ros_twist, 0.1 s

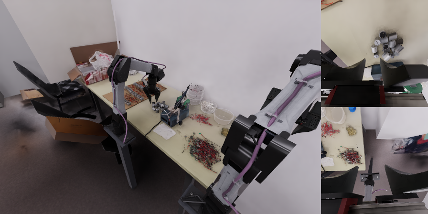R 279 -358 318, 51 0 -86, -2 -100 -1, 87. L 315 325 92, 4 19 -98, 96 -28 -1, 48. Camera -263 -290 647, 59 55 -59, 68 -73 0

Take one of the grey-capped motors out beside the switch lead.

right_twist: {linear: {x: 0.000, y: 0.000, z: 0.000}, angular: {x: 0.00, y: 0.00, z: 0.00}}
right_gripper: {position: 0.087}
left_twist: {linear: {x: 0.002, y: -0.008, z: -0.027}, angular: {x: -0.02, y: 0.00, z: 0.17}}
left_gripper: {position: 0.046}
